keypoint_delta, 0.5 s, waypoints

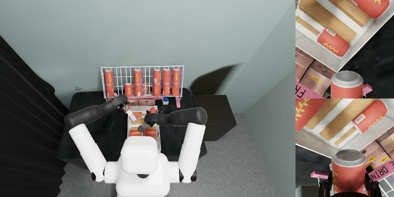R 33 1116 560, 0 82 58, -77 -37 52, 63. L -192 1109 633, -6 93 37, -79 18 -58, 63. Camera 1324, 0 84 54, 100 0 0

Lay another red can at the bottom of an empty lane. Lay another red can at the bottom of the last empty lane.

R479426614504437581491484506 L460438525497436618503455545
